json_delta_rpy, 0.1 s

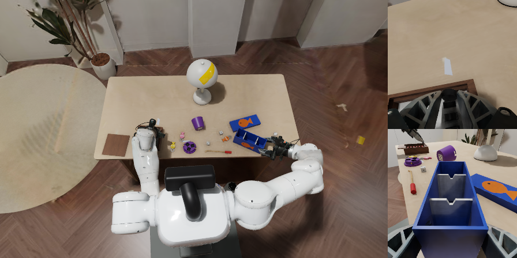R 387 -401 48, 46 78 -43, 86 -51 0, 60. L 518 186 61, 65 -10 -75, -30 -95 -13, 18. Camera -133 0 1251, 47 -3 -88, -6 -100 0

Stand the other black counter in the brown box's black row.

{"right": {"rotation": {"roll": 0.2, "pitch": -0.1, "yaw": -0.2}, "grip": 0.57}, "left": {"position": {"x": 0.7, "y": 1.6, "z": -0.9}, "rotation": {"roll": -1.7, "pitch": -0.3, "yaw": 2.1}, "grip": 0.05}}
